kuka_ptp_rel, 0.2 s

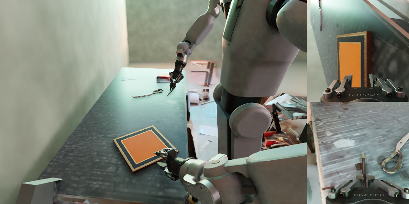R joints 6 -10 -98 100 41 24 -33, 241 -360 12, 35 66 -66, 88 -47 0, 7. L joints 105 -18 -22 -107 55 -25 -11, 344 205 31, 43 -75 -50, -25 43 -87, 36. Camera 367 689 531, -2 -87 -50, -100 2 0

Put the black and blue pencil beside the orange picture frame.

R: PTP_REL {A1 0.05, A2 -0.30, A3 0.41, A4 0.45, A5 -0.01, A6 -0.69, A7 -0.24}
R: GRIP(0.0)
L: PTP_REL {A1 0.02, A2 0.02, A3 0.02, A4 0.03, A5 0.06, A6 -0.01, A7 -0.08}
L: GRIP(35.8)
